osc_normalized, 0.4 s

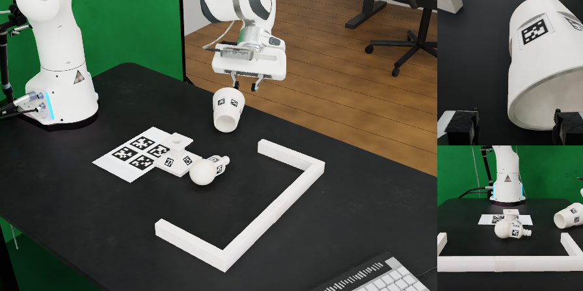R 357 302 79, 29 -74 -61, -92 -38 2, 36. Camera 1065 -803 740, -49 68 -55, 81 58 0

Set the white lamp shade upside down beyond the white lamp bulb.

[0.001, 0.009, -0.015, -0.042, -0.018, 0.007, 0.09]
